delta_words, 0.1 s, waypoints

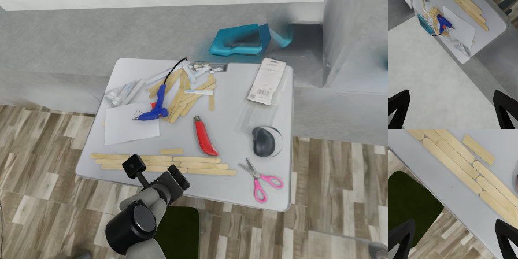R -210 618 114, -15 91 39, 81 -11 57, 90. L -620 444 56, 52 55 66, -69 72 -6, 89. Camera 729, -19 90 40, 98 20 0

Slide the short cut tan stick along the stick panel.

R left 5 down 6 away 21 tipaway 2 cw 4 tipleft 2 close 1 L right 4 down 5 away 10 tipnear 1 ccw 2 tipright 4
